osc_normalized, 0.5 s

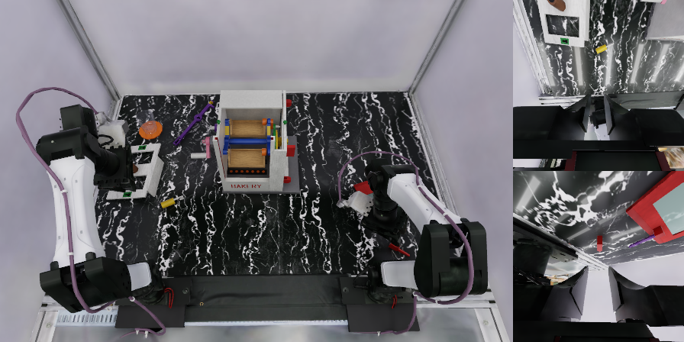R 133 -366 80, -17 -24 -96, 84 -55 -1, 38. L 210 344 245, 36 -9 -93, 2 -99 11, 26. Camera -183 11 959, 52 1 -86, 0 -100 -1

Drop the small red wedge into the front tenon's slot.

[-0.034, -0.025, -0.193, -0.013, 0.015, -0.003, 0.14, 0.000, 0.000, 0.000, 0.000, 0.000, 0.000, 0.41]
